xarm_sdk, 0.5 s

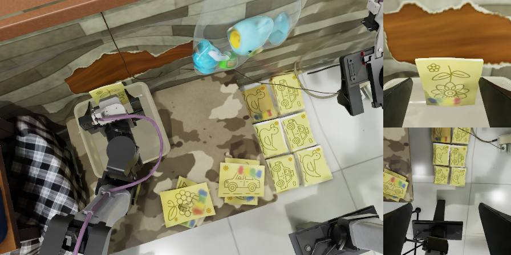R 280 -347 313, 47 3 -88, 2 -100 -2, 87. L 486 124 94, 100 5 -7, 5 -100 -3, 87. Camera 180 14 948, 20 -7 -98, -31 -95 0
right.set_servo_cartesian([280.1, -347.4, 312.9, -178.8, -27.9, 0.8])
right.set_gripper_position(850)
left.set_servo_cartesian([486.5, 124.2, 94.4, -157.6, -85.6, -19.5])
left.set_gripper_position(849)

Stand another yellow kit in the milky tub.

right.set_servo_cartesian([280.2, -347.4, 313.0, -178.8, -27.9, 0.8])
left.set_servo_cartesian([416.5, 110.6, 126.9, -141.3, -71.9, -47.3])
left.set_gripper_position(850)
